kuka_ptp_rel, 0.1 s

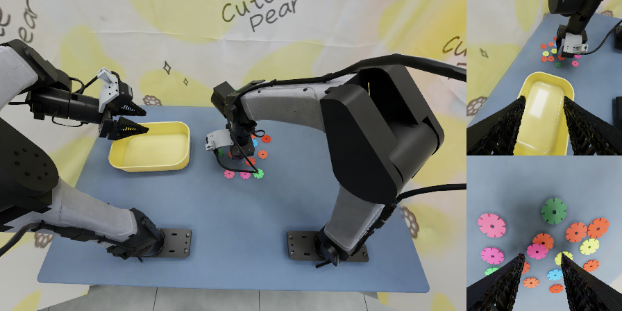R joints 40 111 72 -46 -1 -65, 280 5 28, 6 7 -100, 97 23 8, 56. L joints 31 96 76 -81 47 105, 285 259 174, 24 -70 -67, -94 -34 1, 60. Camera -9 7 561, 45 2 -89, 2 -100 -1

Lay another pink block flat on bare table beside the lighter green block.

R: PTP_REL {A1 -0.03, A2 0.37, A3 -0.60, A4 0.97, A5 -0.06, A6 -0.06}
R: GRIP(56.5)
